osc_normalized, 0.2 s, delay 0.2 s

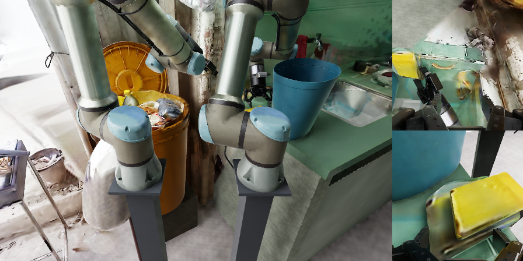R 453 -299 12, -64 -5 -76, -8 100 0, 87. L 467 -53 201, 41 -58 -71, 82 57 0, 61. Camera -565 2 576, 83 1 -56, 1 -100 0

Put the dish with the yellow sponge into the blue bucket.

[0.022, -0.035, 0.156, -0.010, -0.017, -0.039, -1.00, 0.000, 0.000, 0.000, 0.000, 0.000, 0.000, -0.41]
